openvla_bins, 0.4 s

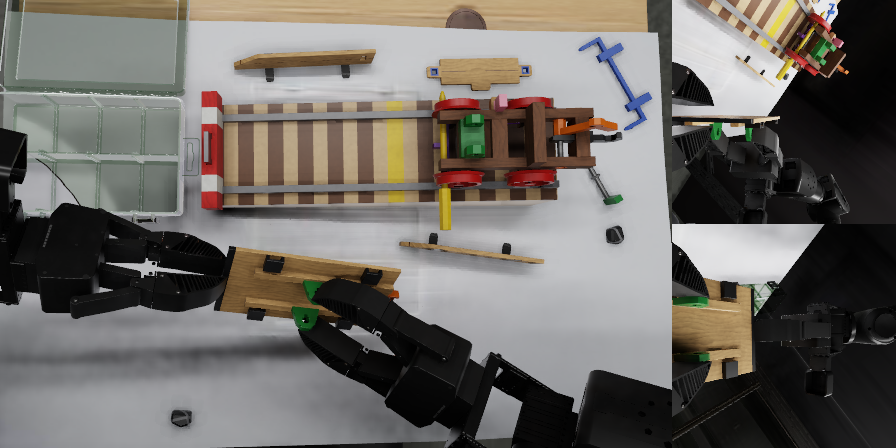R -17 81 554, -86 -50 12, 28 -65 -71, 52. L -115 48 544, 96 14 25, 6 76 -65, 17. Camera 699, 9 -7 -99

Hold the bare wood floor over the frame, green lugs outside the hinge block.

128 127 128 129 128 128 32 138 130 130 128 128 128 45
